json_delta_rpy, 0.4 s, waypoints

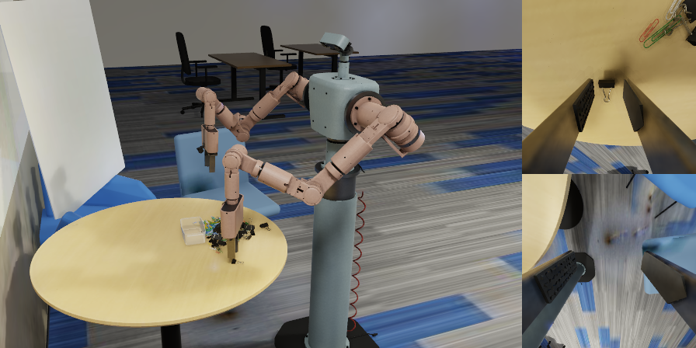R 430 -425 110, 3 -1 -100, -3 -100 1, 82. L 533 258 40, 0 -1 -100, -50 -86 1, 36. Camera 956 1671 856, -33 -88 -34, -94 35 0

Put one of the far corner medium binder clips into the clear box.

{"right": {"position": {"x": -0.1, "y": -0.1, "z": 0.1}}, "left": {"position": {"x": 0.8, "y": 4.6, "z": -10.9}, "rotation": {"roll": 0.7, "pitch": 0.0, "yaw": -0.1}, "grip": 0.43}}
